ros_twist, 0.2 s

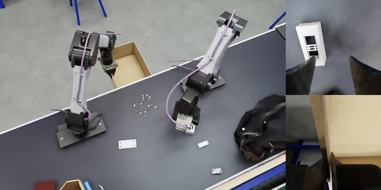R -288 -76 -84, 4 -3 -100, 0 100 -3, 4. L 124 141 38, 30 -24 -93, -64 -77 -1, 61. Camera 452 -204 1118, -42 18 -89, 39 92 0

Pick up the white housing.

right_twist: {linear: {x: -0.002, y: 0.000, z: -0.001}, angular: {x: 0.00, y: 0.00, z: 0.00}}
right_gripper: {position: 0.000}
left_twist: {linear: {x: -0.001, y: -0.001, z: 0.013}, angular: {x: 0.00, y: 0.00, z: 0.00}}
left_gripper: {position: 0.060}
